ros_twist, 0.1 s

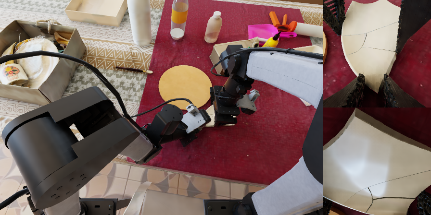R 306 -192 20, -6 6 -100, -100 1 6, 86. L 267 -135 12, 37 -82 -43, -91 -42 0, 22. Camera 54 3 551, 46 -1 -89, 1 -100 1

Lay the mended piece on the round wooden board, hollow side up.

right_twist: {linear: {x: 0.004, y: -0.018, z: 0.011}, angular: {x: -0.02, y: -0.03, z: -0.01}}
right_gripper: {position: 0.076}
left_twist: {linear: {x: -0.006, y: 0.011, z: 0.009}, angular: {x: 0.00, y: 0.00, z: 0.00}}
left_gripper: {position: 0.021}
